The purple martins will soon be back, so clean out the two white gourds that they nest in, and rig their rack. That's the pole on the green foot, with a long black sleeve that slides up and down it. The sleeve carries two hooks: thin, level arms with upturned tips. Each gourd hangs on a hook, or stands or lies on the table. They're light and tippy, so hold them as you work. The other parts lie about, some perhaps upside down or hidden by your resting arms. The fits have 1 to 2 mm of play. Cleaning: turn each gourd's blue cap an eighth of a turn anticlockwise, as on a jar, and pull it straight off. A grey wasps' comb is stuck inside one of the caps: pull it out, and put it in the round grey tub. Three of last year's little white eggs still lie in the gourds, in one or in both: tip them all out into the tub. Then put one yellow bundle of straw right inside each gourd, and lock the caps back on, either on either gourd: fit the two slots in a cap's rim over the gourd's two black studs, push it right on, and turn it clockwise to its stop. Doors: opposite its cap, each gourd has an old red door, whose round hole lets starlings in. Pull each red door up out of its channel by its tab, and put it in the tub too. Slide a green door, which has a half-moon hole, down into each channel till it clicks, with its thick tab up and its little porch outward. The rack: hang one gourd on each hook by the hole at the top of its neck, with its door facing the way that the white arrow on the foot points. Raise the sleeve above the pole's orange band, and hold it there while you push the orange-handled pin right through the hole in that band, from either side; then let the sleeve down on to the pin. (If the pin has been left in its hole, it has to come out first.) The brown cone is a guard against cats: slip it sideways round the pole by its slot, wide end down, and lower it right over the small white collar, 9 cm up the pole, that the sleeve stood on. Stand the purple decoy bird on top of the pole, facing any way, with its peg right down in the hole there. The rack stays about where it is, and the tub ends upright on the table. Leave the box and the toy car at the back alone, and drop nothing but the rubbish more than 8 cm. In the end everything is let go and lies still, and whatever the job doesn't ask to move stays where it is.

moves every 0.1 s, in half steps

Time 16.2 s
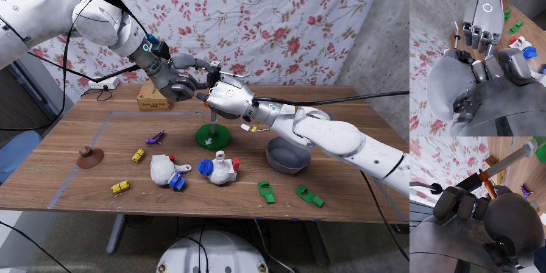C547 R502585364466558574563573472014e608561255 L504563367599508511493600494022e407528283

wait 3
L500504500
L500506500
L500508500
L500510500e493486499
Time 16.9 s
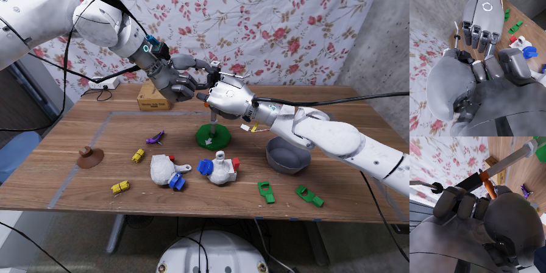C547 R502585364466558574562573472014e608561255 L504564368599508511493600494022e406527283

L500508500e493484499
hold
hold
hold
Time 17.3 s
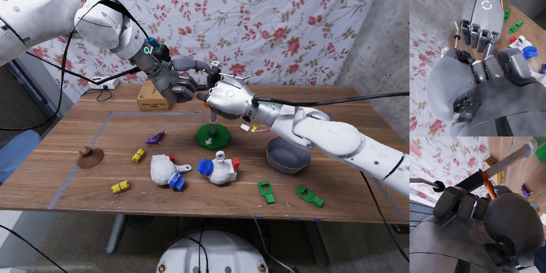C547 R502585364466558574562573472014e608561255 L504565367599508511493600494022e406526283

hold
R500500500500498500524 L500502500500500500526
R500500500500498500524 L500502500500500500526
R500500500500500500517 L500500500500500500518
hold
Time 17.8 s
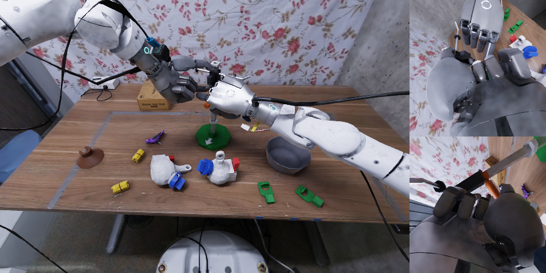C547 R502585364466558574563573472031e608561255 L504565368599508511493600494042e406526283

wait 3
R500500497 L497500500
R501498496 L496500499
R506490489 L486498497
R508484483 L476496496
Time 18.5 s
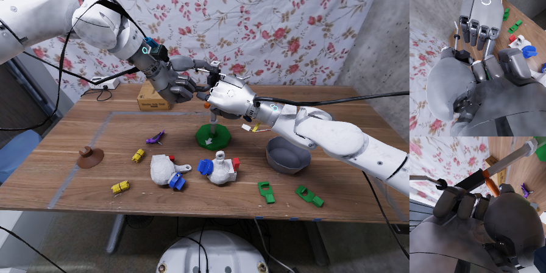C547 R502584363466558574563573472031e610560254 L502565367599508511493600494042e404525282

R515476470 L458494495e474478483
R522472460 L448494493e469476478
R549468439482500499500 L454526464523496494500
R571468421466500498500 L471554432544492487500
